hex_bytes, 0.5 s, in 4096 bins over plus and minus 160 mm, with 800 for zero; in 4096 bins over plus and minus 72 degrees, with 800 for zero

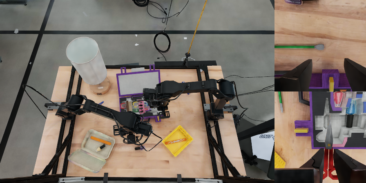R 129 922 318, -1 100 0, -11 0 99, 11. L -45 962 185, 0 100 1, -99 0 -10, 40. Camera 1055, -1 91 41, 100 1 0

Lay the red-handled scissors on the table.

4FD7CC7DA8027F6801FFF8008008008008008007F0
